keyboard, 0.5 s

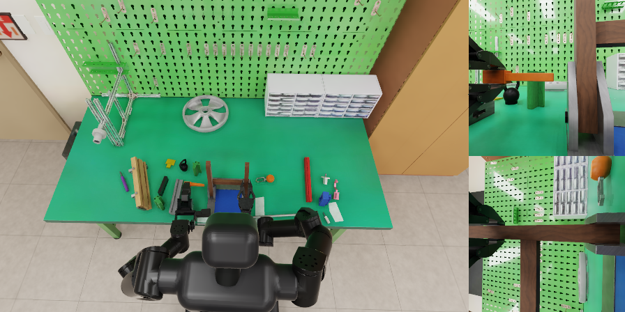R 53 1247 647, 4 -18 98, -100 1 4, 20. L -252 1353 683, 1 1 100, 0 100 -1, 20. Camera 1428, 0 84 54, 100 0 0

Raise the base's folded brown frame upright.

R> a1 r1 s9 i3 x5 L> x12
